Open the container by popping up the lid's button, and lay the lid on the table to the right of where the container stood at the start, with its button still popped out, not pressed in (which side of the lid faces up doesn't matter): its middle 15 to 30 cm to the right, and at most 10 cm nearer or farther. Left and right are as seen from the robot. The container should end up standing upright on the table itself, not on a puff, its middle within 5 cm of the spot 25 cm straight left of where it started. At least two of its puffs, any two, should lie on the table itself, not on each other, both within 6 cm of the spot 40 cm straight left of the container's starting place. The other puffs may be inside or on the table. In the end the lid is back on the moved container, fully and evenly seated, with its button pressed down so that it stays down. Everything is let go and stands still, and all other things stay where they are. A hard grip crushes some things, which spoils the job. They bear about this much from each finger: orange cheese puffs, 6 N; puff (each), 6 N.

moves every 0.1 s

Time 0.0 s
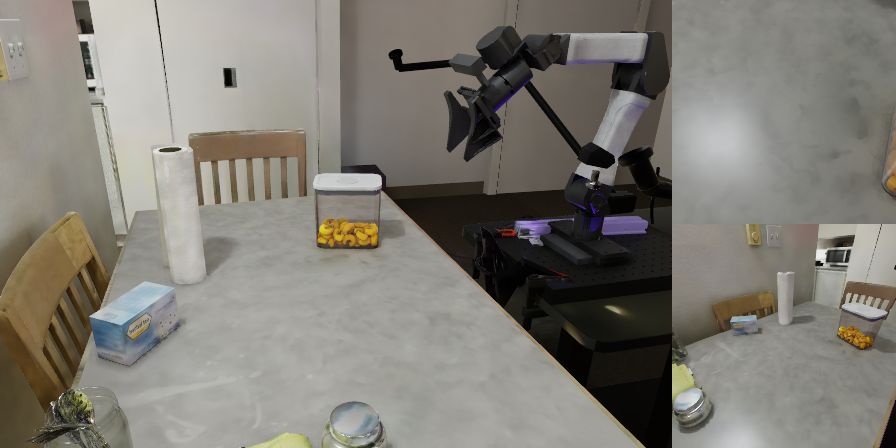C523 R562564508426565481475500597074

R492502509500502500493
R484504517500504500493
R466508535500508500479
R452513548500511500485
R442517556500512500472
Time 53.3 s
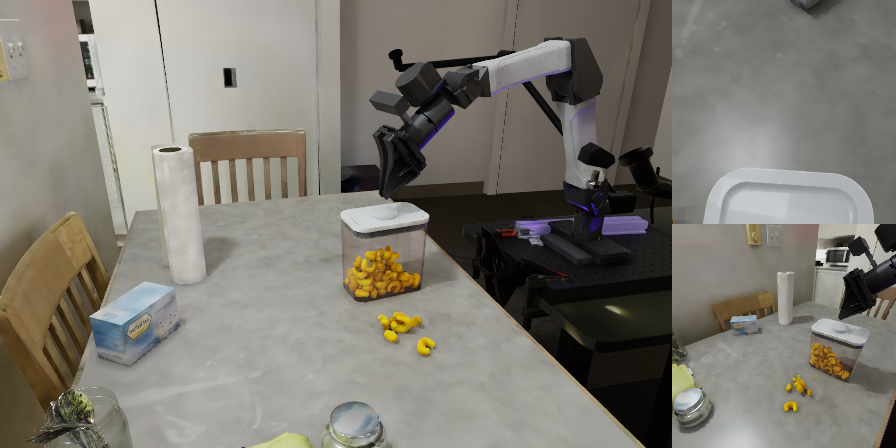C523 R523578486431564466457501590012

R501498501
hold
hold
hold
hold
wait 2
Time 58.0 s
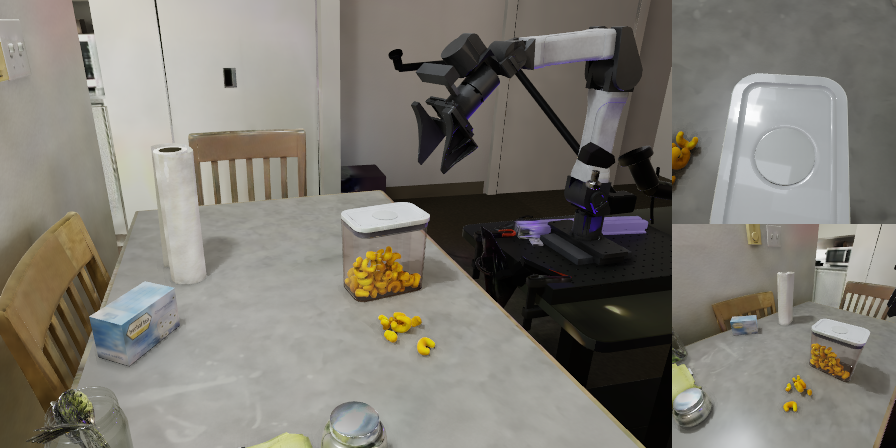C523 R547567497433566466456502590074

hold
hold
hold
hold
hold
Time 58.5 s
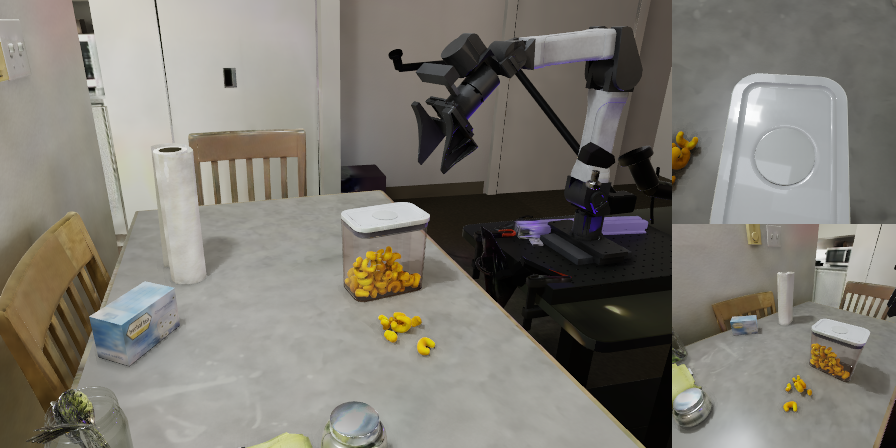C523 R547567497433566466456502590074

hold
hold
hold
hold
hold
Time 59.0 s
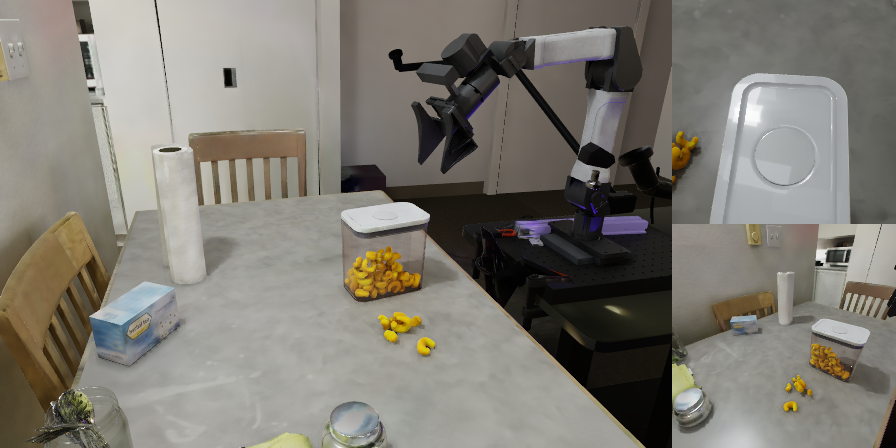C523 R547567497433566466456502590074

done
